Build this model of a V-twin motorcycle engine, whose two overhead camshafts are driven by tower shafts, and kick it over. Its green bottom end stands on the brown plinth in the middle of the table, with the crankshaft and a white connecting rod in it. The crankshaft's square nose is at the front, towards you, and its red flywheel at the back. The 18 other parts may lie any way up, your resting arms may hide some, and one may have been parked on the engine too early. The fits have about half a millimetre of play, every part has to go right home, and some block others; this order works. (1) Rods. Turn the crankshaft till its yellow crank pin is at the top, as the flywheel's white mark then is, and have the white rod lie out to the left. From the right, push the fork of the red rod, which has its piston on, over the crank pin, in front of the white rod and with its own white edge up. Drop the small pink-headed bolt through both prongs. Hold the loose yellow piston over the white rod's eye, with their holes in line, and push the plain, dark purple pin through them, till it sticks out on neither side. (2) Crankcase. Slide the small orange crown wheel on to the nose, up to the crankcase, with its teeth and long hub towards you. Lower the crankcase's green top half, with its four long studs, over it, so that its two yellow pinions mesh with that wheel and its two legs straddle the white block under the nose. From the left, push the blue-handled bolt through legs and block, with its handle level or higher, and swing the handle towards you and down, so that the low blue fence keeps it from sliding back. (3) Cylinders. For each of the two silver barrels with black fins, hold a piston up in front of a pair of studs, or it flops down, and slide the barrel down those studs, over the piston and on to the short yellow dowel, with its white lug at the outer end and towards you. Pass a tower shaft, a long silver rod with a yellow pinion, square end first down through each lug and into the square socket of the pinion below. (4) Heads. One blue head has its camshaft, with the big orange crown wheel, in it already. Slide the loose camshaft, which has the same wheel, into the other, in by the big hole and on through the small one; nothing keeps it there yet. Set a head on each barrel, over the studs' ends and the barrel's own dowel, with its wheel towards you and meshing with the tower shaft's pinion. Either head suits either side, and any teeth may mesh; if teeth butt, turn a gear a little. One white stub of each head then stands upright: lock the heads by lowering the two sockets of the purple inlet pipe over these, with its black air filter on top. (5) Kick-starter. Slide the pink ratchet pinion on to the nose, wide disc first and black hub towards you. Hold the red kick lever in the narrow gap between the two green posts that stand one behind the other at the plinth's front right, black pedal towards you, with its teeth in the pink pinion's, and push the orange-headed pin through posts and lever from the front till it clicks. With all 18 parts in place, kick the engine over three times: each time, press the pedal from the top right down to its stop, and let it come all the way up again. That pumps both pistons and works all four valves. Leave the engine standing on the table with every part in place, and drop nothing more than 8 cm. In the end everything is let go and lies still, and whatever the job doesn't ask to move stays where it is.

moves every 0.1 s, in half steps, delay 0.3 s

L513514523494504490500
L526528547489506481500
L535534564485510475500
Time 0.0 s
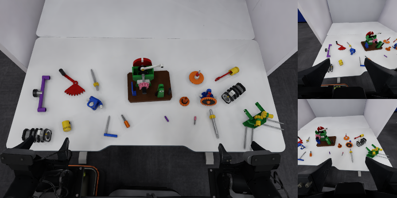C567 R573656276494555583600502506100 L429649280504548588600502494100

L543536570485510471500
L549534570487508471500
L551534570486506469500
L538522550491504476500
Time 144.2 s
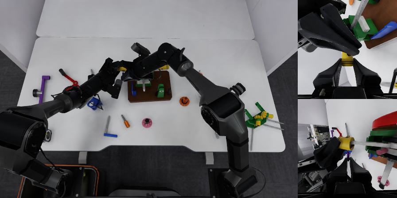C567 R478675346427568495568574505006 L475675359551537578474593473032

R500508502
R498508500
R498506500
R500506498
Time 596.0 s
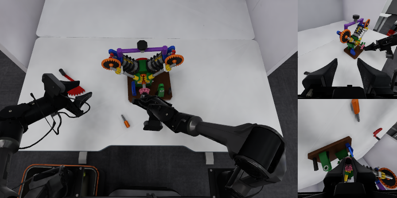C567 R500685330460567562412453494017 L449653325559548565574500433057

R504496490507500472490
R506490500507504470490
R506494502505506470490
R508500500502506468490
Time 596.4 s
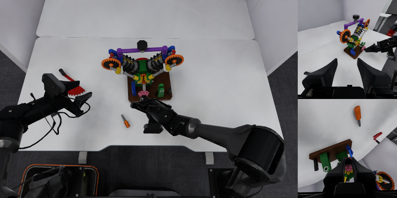C567 R499686327463570561409461489017 L449653325559548565574500433057

R508502500502504468490
R508500500500504466490
R508500498500504466490
R506500496500504466490
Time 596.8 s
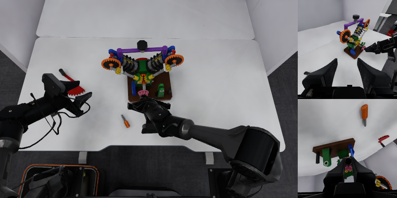C567 R499685328475573564403477489017 L449653325559548565574500433057

R508502494500504468490
R508502494500504468490
R508502494501504472490
R508500494501504476490
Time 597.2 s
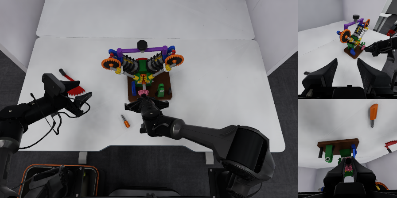C567 R499685328488575565401494489017 L449653325559548565574500433057

R506500494499504480490
R506500494499504480490
R504500496499504486490
R504502498500502492490
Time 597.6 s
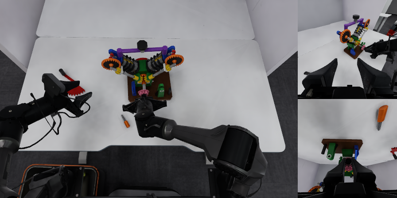C567 R500685328498575566401507489017 L449653325559548565574500433057

R504500500
R502500500
R502500500
hold
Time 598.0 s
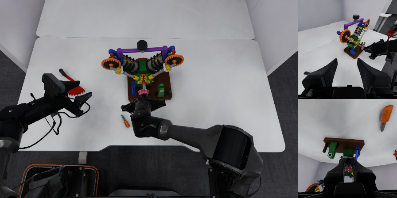C567 R500685329502574567401512490017 L449653325559548565574500433057

hold
hold
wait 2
R504500498
R504500498
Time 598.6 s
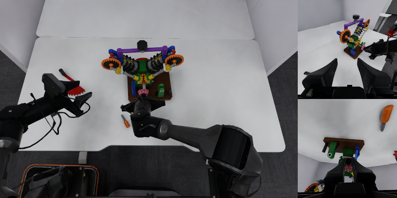C567 R499685329502574567401512489017 L449653325559548565574500433057

hold
hold
hold
hold
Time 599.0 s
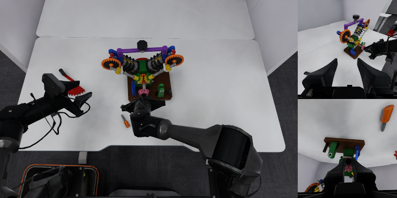C567 R500685329503575566401513490017 L449653325559548565574500433057

R502502498498502498490
R504502498
R504502498
R504502498
hold
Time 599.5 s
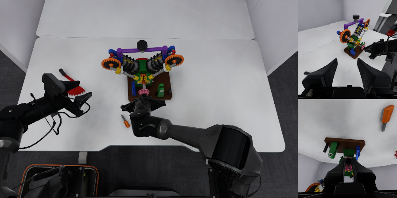C567 R500685329504575566401514491017 L449653325559548565574500433057

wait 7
R502500502
R502498504
R500498506
R500498508
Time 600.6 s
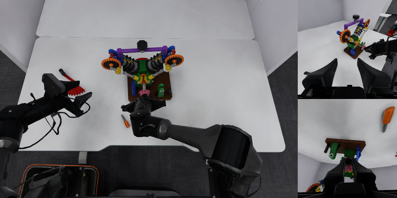C567 R501686329505575566401514491017 L449653325559548565574500433057

R498498508
R498498510
R497498512
R495498516
R493498520
R491498522
R491498528
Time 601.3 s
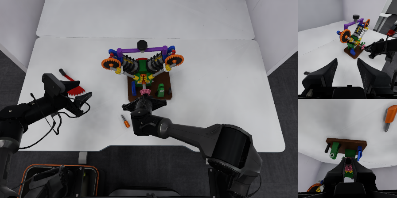C567 R502686329506575565401515492017 L449653325559548565574500433057

R492496532
R500500500500500500490
R500500500
hold
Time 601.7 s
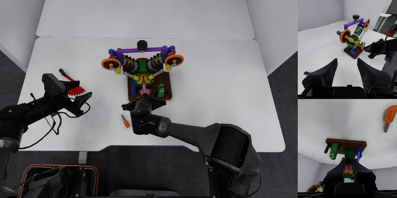C567 R501686329506577564401515491017 L449653325559548565574500433057

R498498504
R498498504
R498498500
R498498496
R498498494
R498494492502498502490
R496492490
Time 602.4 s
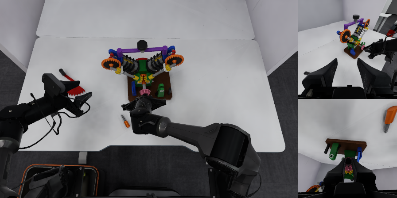C567 R501686329506577564402515491017 L449653325559548565574500433057

R492488490506498504490
R492486494506498504490
R494488496504498504490
R496490498
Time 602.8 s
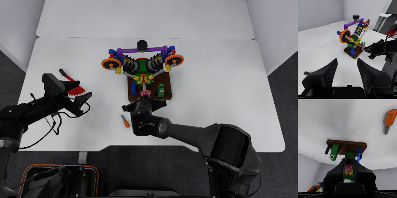C567 R501687328506576564402515491017 L449653325559548565574500433057

R496490500
R496492500
R496492500
R496492500
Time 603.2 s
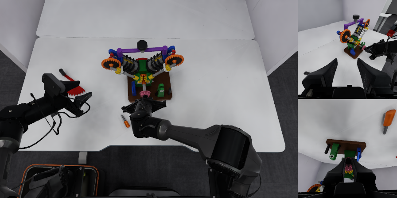C567 R501686328505575565402515491017 L449653325559548565574500433057

R496496500
R496498498
hold
hold
hold
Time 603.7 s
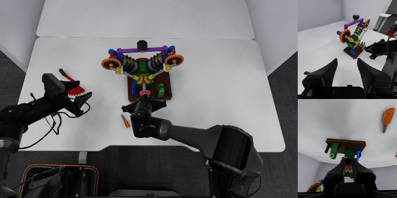C567 R501685328505575566401514491017 L449653325559548565574500433057

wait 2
R500500504
R502500506
R502500508500502500490
R502500510
R502500508
R502500508
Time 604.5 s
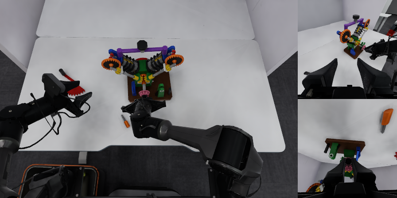C567 R500685328504575566401514490017 L449653325559548565574500433057

R502500508
R502500508
R502500508
R500500506
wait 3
R500504500
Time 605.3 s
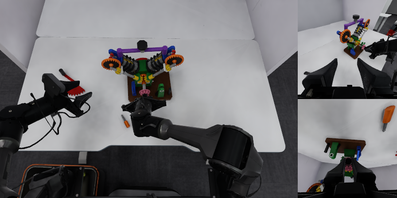C567 R501685329504575566401513491017 L449653325559548565574500433057

hold
hold
hold
hold
hold
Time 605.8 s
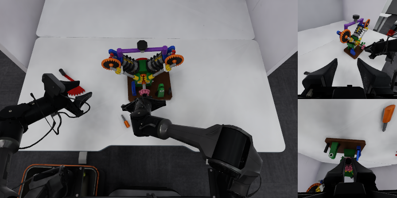C567 R501685329504575566401513491017 L449653325559548565574500433057

hold
R502500502
R502500504
R500500506
R500500506
R498502506
R498502508
R497500512
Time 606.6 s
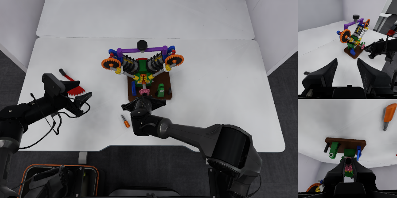C567 R501685330505575566401514491017 L449653325559548565574500433057

R497500516
R497500518
R499498518
R499498518
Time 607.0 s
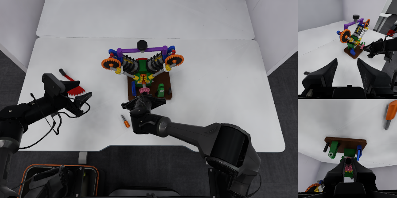C567 R500685331505575566401514491017 L449653325559548565574500433057

R499500516
R499498514
R499498512
R498500510
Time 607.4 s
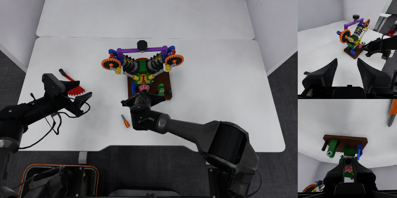C567 R500685334505575566401514491017 L449653325559548565574500433057

R498500508
R498500508
R498498506
R498498506
